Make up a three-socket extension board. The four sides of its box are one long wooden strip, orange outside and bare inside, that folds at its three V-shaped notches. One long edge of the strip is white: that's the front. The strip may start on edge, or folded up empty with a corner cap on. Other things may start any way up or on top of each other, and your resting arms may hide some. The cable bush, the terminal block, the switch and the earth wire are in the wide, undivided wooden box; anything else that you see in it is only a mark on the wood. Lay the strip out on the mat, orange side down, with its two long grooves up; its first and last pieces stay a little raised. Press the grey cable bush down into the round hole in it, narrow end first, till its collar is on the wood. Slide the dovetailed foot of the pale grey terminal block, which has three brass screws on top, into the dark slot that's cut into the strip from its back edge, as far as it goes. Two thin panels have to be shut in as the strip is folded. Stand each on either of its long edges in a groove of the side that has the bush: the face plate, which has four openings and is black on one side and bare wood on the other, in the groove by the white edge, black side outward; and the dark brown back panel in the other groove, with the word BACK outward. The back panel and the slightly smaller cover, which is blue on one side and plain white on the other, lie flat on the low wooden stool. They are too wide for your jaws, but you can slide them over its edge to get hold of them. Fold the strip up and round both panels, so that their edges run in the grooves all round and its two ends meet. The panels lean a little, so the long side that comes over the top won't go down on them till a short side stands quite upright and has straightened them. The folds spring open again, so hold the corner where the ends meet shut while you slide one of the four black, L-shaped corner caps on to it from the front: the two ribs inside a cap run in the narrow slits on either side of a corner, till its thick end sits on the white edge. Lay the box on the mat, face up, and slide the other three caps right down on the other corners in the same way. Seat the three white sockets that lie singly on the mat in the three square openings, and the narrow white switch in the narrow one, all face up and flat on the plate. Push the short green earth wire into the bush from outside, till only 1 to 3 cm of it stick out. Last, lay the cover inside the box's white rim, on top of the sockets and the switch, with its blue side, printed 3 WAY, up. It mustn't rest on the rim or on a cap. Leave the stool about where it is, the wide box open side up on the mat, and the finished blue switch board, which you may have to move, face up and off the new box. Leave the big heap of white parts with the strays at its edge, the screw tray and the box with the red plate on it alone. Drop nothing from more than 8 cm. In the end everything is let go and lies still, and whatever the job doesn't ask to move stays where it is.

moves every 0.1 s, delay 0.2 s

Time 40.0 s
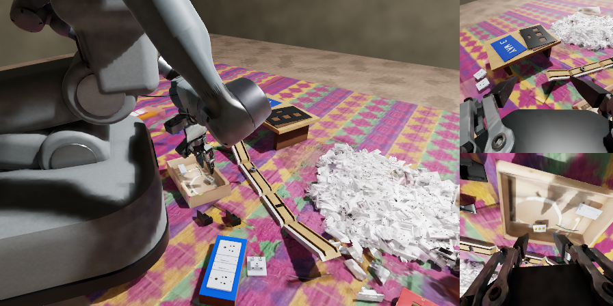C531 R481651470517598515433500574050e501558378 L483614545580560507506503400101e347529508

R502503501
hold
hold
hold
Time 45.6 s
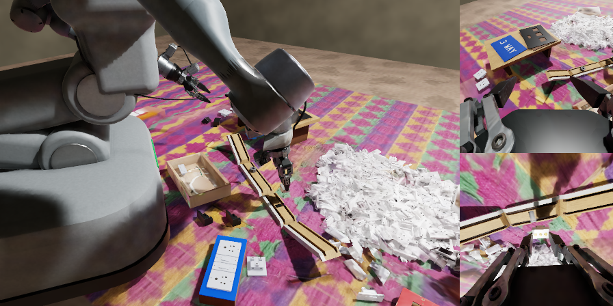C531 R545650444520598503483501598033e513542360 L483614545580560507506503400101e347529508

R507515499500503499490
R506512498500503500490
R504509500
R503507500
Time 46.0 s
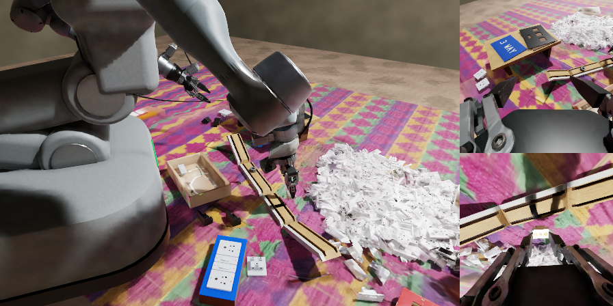C531 R550656442521598502488501599033e513544362 L483614545580560507506503400101e347529508

R502507501
R502507501
R502507500
R502506501
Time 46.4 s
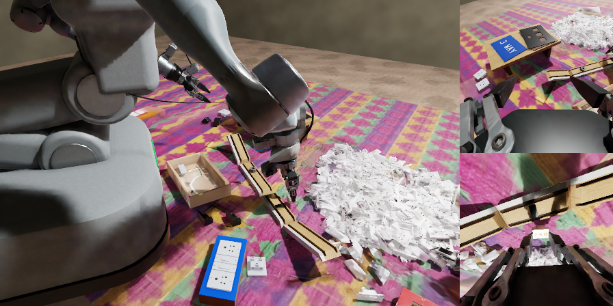C531 R551659442521598502489500599033e513545363 L483614545580560507506503400101e347529508

R502504500
hold
hold
R501499502
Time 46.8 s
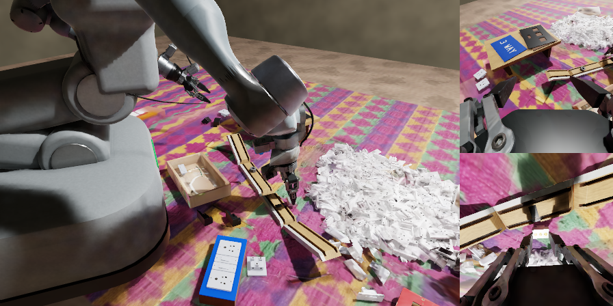C531 R551661442521598502489500599033e512545364 L483614545580560507506503400101e347529508

R501499502
hold
hold
hold
hold
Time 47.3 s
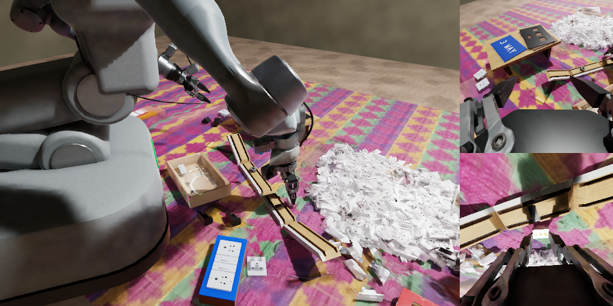C531 R551661442521598502489500599034e512545364 L483614545580560507506503400101e347529508

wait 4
R497500499500501500490
R494500497
R492500498
R492501497
R493501498
R493501497
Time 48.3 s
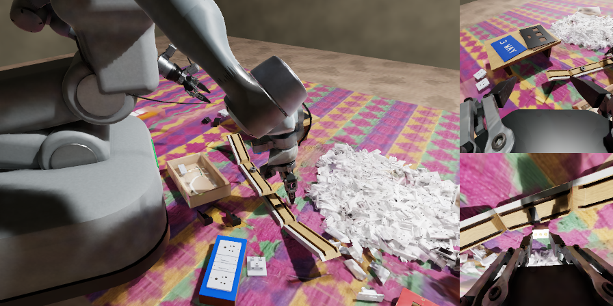C531 R550661442521598502490500599034e512546364 L483614545580560507506503400101e347529508

R495502497
R497502497
R498503497
R499503497
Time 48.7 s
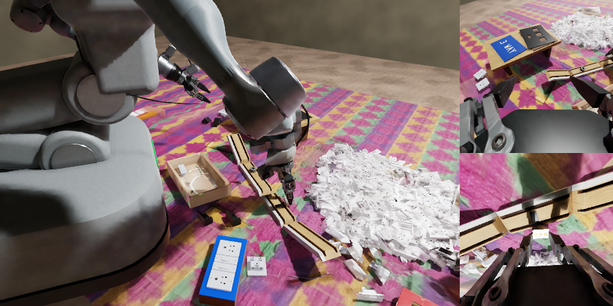C531 R548661442521598502490500599034e511546363 L483614545580560507506503400101e347529508

R499503497
R499502496
R499502496
R498502496
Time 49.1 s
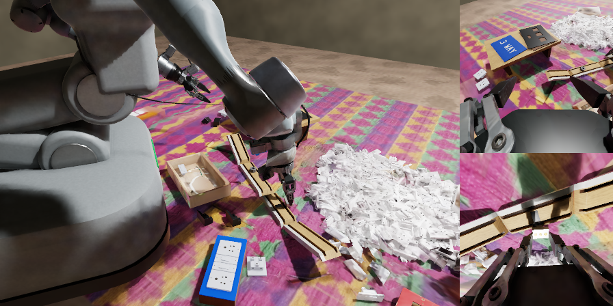C531 R548661441521598502490500599034e511546363 L483614545580560507506503400101e347529508

R498501496500499500490
R498501496
R496501497500491501490
R494501499500483501490
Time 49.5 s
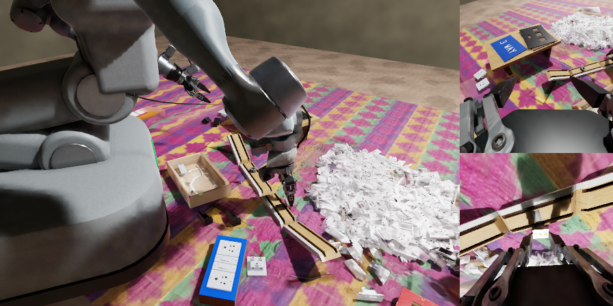C531 R549661440522598502489500599034e511545362 L483614545580560507506503400101e347529508

R493501498500485500490
R493501498500489500490
R490501497500494501490
R487501495
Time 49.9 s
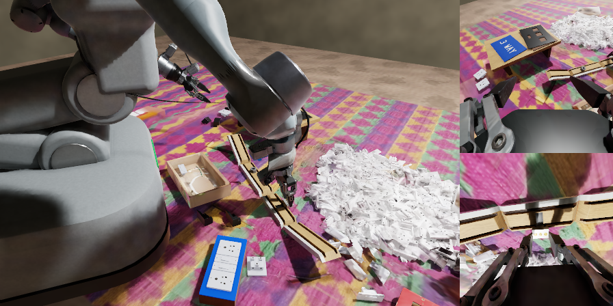C531 R547661440521598506471500596034e513543359 L483614545580560507506503400101e347529508

R486501495
R487501495
R489501497
R491501497
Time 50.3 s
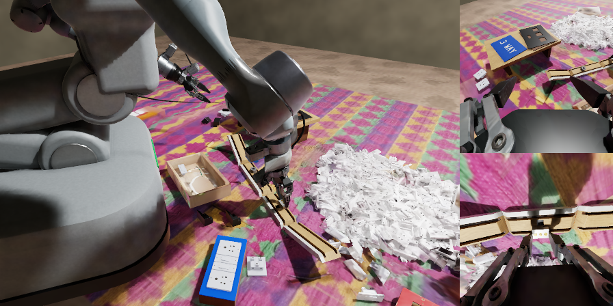C531 R543661439520598507467500595034e512542357 L483614545580560507506503400101e347529508

R490501497
R490501496500501500490
R492501497
R495501498
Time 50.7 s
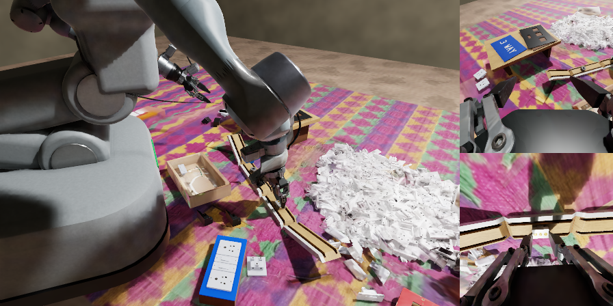C531 R540661438520598507468500595034e511542356 L483614545580560507506503400101e347529508

R496501498
R496501498
R497502498
R498502499
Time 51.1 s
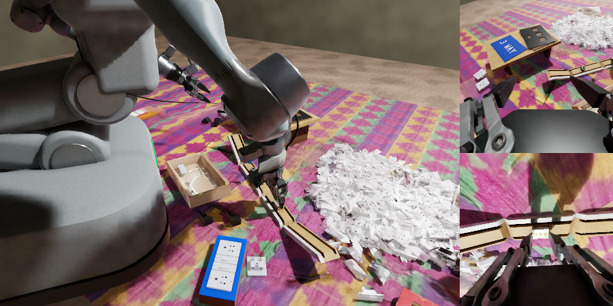C531 R540661437521598507468500595034e511542355 L483614545580560507506503400101e347529508

R498501499
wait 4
R499501500499500500514
R499501500499500500513
R499500500500500500511
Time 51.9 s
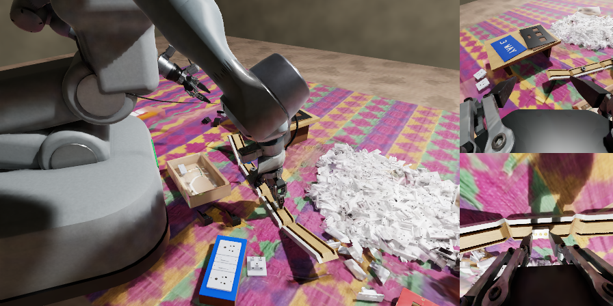C531 R539661437520598506468500595034e511543355 L483614545580560507506503400101e347529508

R503498501
R503498501
R503499502
R502499502
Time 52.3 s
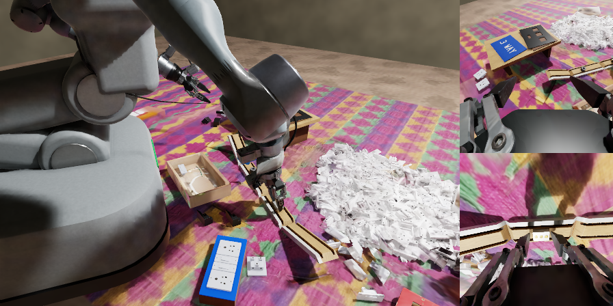C531 R538662436520598506468501595045e511543355 L483614545580560507506503400101e347529508

R502499501
R502499501
hold
hold
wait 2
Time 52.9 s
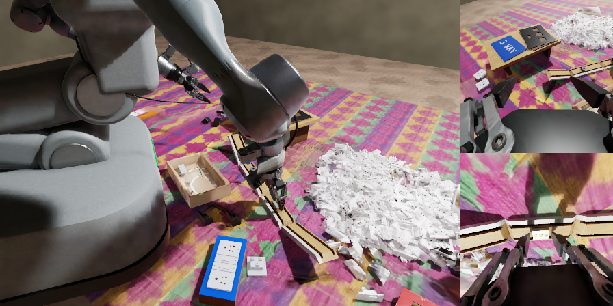C531 R539662437520598506468501595045e511542355 L483614545580560507506503400101e349531508

R499496500 L515502502499498502491
R498491500 L529504504498496505491
R498489499 L540501504498495504493
R499493499 L527499502499497502500
R498489495 L526500501499497502490
R498482491 L530504504498496504490
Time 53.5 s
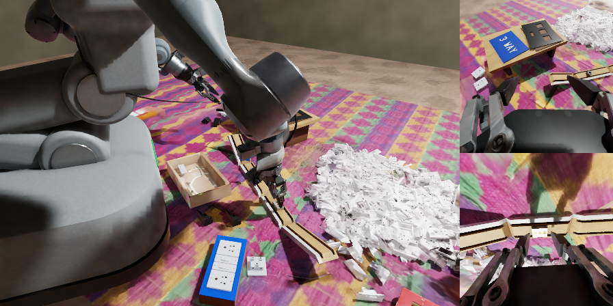C531 R538659437520598507468500595045e511541353 L494615546575565510512502401093e356540511

R499478490 L539502503498496504493
R498485495 L525501503499497503500
R500485486 L526501501499497502490e523513516
R502482475 L529506504498495505490e532516519
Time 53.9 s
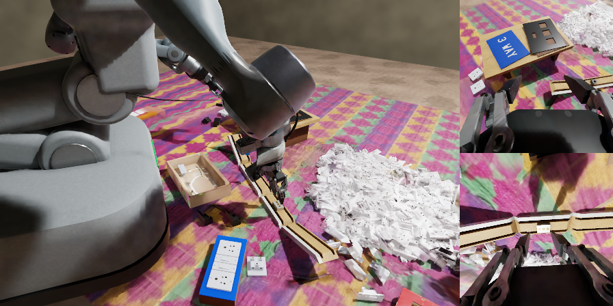C531 R538652434521598506468500595045e511538349 L504617548571570513517501401083e366548514

R505479468 L536504504498496505493
R501485482 L526501503499497503500
R501485483 L525503503499497503490
R501482478 L530506504499496505490
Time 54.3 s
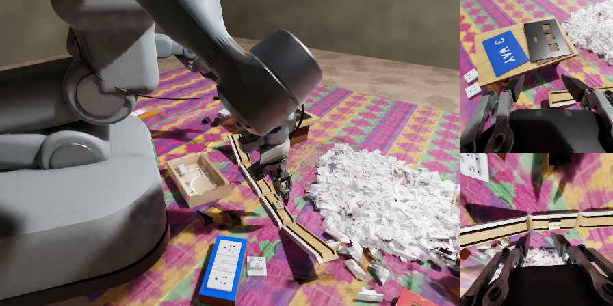C531 R539646424521598506468501595045e510532340 L516618549566574516524500403074e378553522

R505480470 L536505505499496506493e547490550
R501487483 L524503503500498504500e532490534
R501486483 L524503505500498503490
R501483478 L529507504498496505490
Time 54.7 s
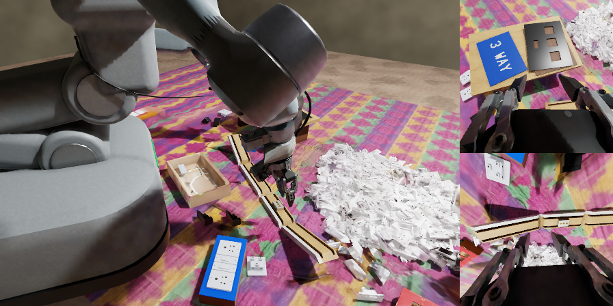C531 R540639415521598506468501595045e508525332 L527620551560578518530499405065e393551538

R505480470e486480476 L537504506499495505493e552495522
R502487483e490489485 L524502506500497503500
R499488483 L523503506500497503490
R498487480 L524507505499496505490e537496508
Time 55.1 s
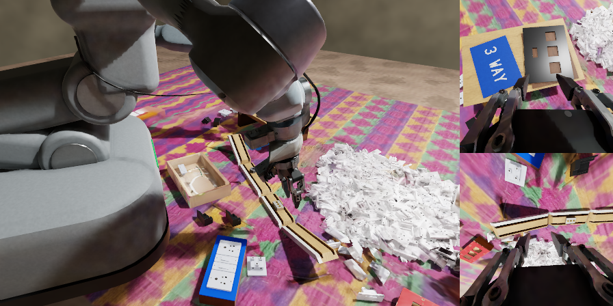C531 R542632405521598506469501595045e503517324 L540621552554582520535499406055e411549546

R502486477 L527504503499497504493e538493509
R502488484 L521503507500497503500
R501490489 L515503504
R500495494 L510506502e516492507
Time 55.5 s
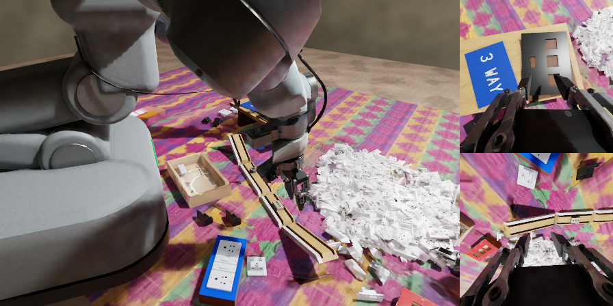C531 R542628398520598506468501595045e500512319 L548623554548585521540500408046e422548548

R499498499 L507508503500499501500e514488511
L505507504
L505506503
L505506502500500501500e511490507
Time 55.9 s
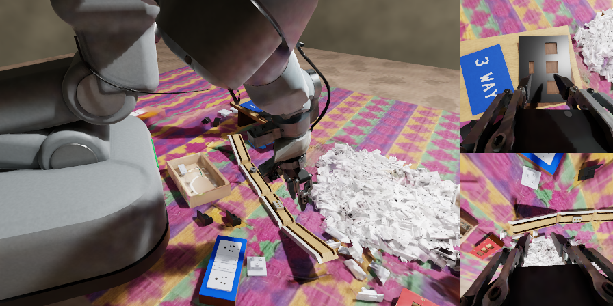C531 R543626396521598506468501595045e499509318 L552626555547586521541500409046e429545550

L505505502e512487510
L505504505
L503504502
L501502500e504496503
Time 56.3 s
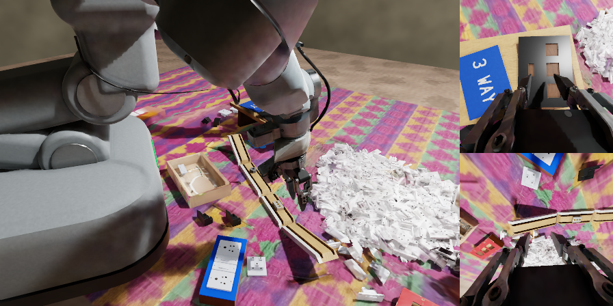C531 R542626396520598506468501595045e499509318 L554627555546586521541500409046e432543552

Le503496503
hold
hold
hold
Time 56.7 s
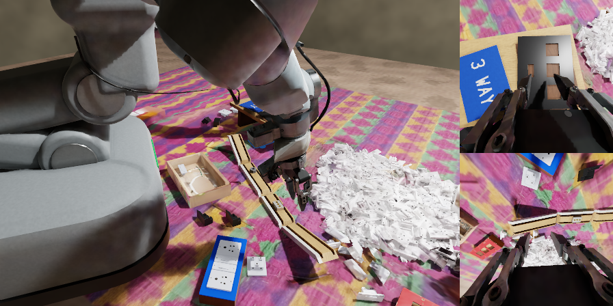C531 R542626396520598506468501595045e499509317 L555628555546586521541500409046e433542553

L502506504500499500500
L504511506
L504512505500499501500
L504510504e512490506
L504507502e512487508
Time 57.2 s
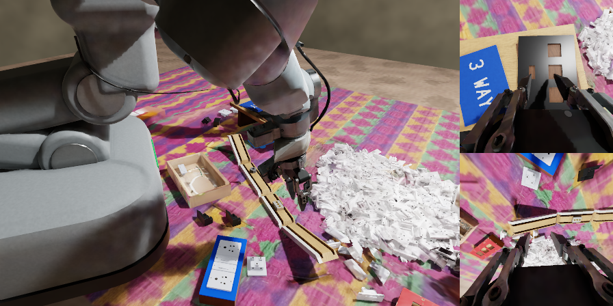C531 R542626396520598506468501595045e499509317 L556631557545586522542501409046e435542553

L502506505
L503507503
L503506502
L502504500e507492504
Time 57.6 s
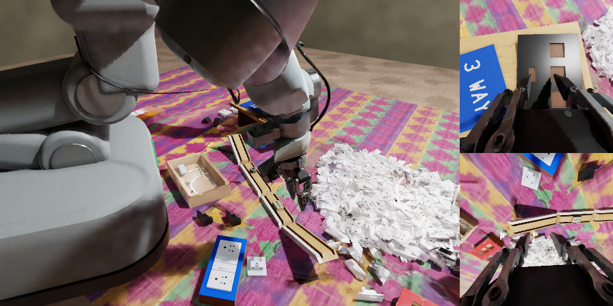C531 R542626396520598506468501595045e499509317 L557634558545587522542501409046e438539554

L502503500e507490506
L501502502
L501502502
L500502501500499500491
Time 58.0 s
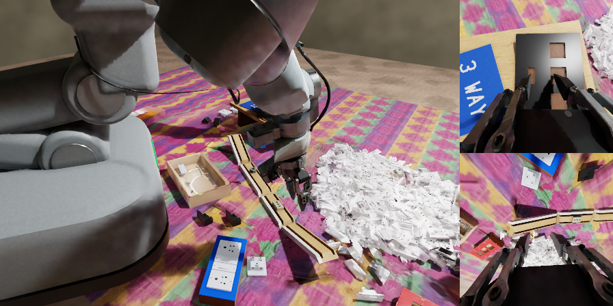C531 R542626396520598506468501595045e499509317 L558635558545586522542501409046e440538555

L501501500500499500491
L501501498499500500488e505491505
L500501499499500500492e505489506
L499501502501501500465
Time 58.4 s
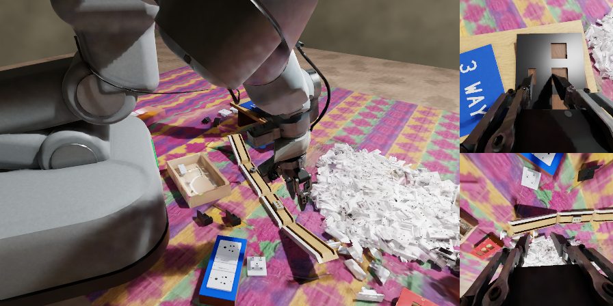C531 R542626396520598506468501595045e499509317 L558636558545587522543500410036e441537555

L499501501500500500468
L499501500500500501470
L499501500500500501470
L499501500500500500470
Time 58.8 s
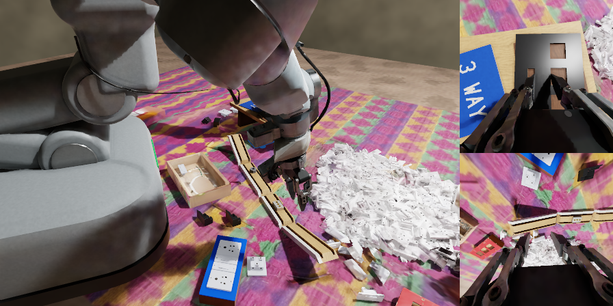C531 R542626396520598506468501595045e499509317 L558636558545586522543501410032e442535556

hold
hold
hold
hold
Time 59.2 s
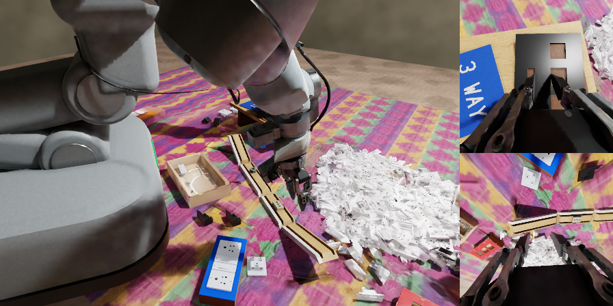C531 R542626396520598506468501595045e499509317 L558636558545586522543501410032e442535556

L497497498
L495493496
L486493488
L479495480
L486497484
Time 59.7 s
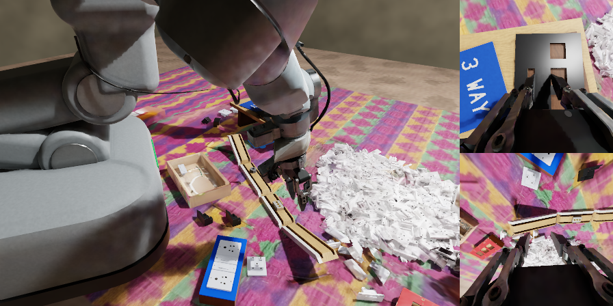C531 R542626396520598506468501595045e499509317 L556635558544587522543501410032e440534557

L489496485
L487495487e489494506
L485497485e489494506
L492497489
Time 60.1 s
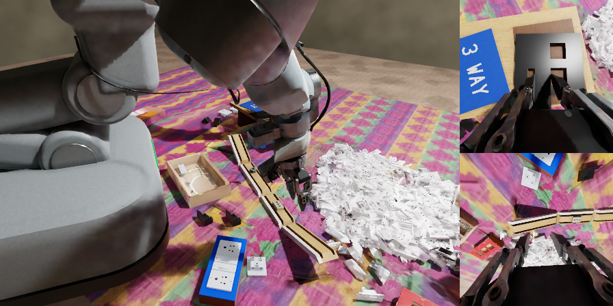C531 R542626396520598506468501595045e499509317 L548634552544587522543501410032e435534559

L495497492499501499490
L495498494
L494498494
L496498493
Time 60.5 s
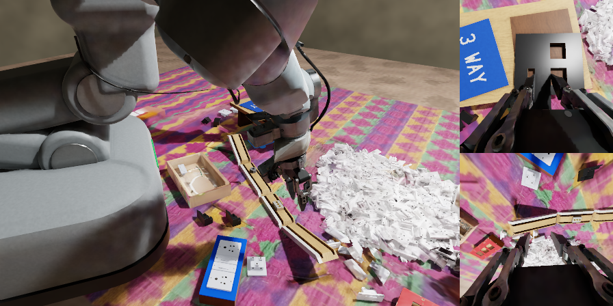C531 R542626396520598506468501595045e499509317 L543634548545587521542501409032e432533560

L496498494
L498498496
L500500498
L501503499
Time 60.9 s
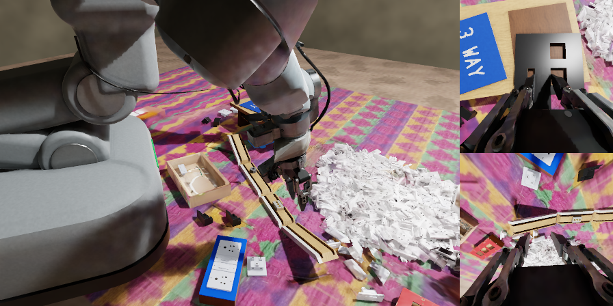C531 R542626396520598506468501595045e499509317 L540635546545587521542500409032e430533560

L501503500
L502500500
L503499500
L503499500
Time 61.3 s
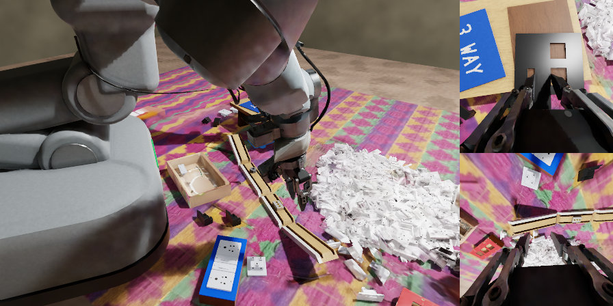C531 R542626396520598506468501595045e499509317 L540636545545587521542500409032e430533560

L502499500
L502499500
L502499500
L502499500
hold
L501499500500500499514
L501499500500500499510
L500499500500500500508
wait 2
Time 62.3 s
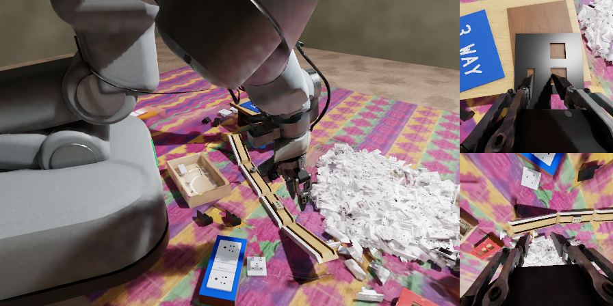C531 R542626396520598506468501595045e499509317 L541636545546586521542500409040e430533560

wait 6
L498496499
L496493498
L494489497
L493487495
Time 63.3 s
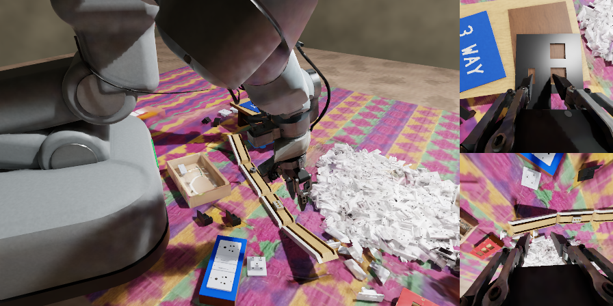C531 R542626396520598506468501595045e499509317 L540634545545586521542500409040e429532561

L494491496498500499500
L495495496497500498500
L493496498496498496500
L493496497494498494500
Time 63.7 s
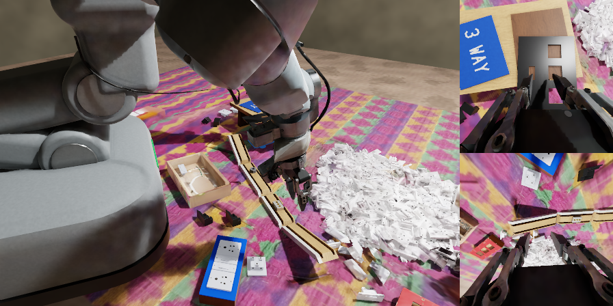C531 R542626396520598506468501595045e499509317 L538630545547586520542498409040e425529563

L491497497491498493500
L489496498490497492500
L487496499488495490500
L486496498486495489500
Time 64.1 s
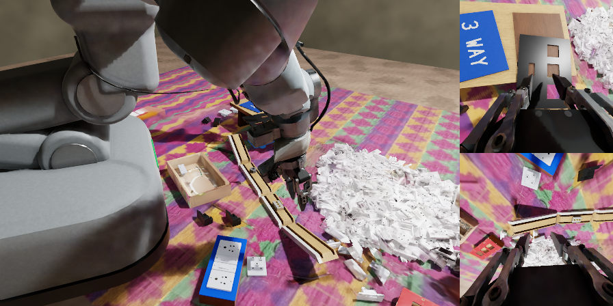C531 R542626396520598506468500595045e499509317 L535628544555583512545483412040e417525565

L485498500488496490500
L487498500489496491500
L489499499490497492500e481495499
L490499501491497493500e483497498
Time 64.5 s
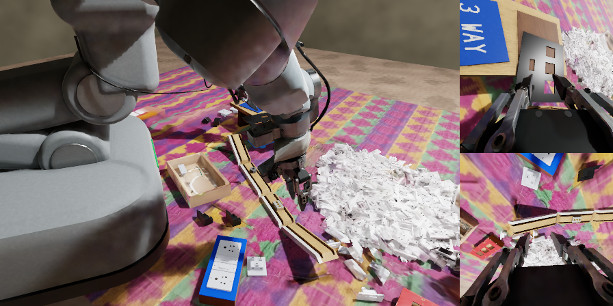C531 R542626396520598506468500595045e499509317 L531625543567574500546459421040e408520567

L490499502491496493496
L490499502491496493500
L489500502491496493500
L490500502492496493500
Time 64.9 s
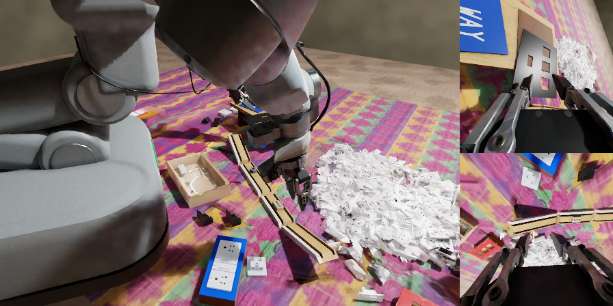C531 R542626396520598506468500595045e499509317 L528624542574567494544445429039e402518566

L489500502492497493500
L490500502491497493500
L489501504491496493500
L490500503492496493500
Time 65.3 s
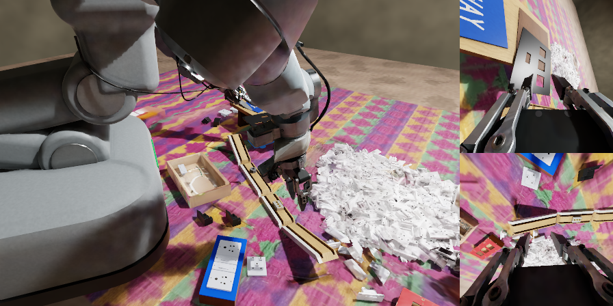C531 R542626396520598506468500595045e499509317 L525622541582557489539431439037e399517566

L489500502492497493500
L490500501491497492500
L490501503491496493500
L490501502492496493500
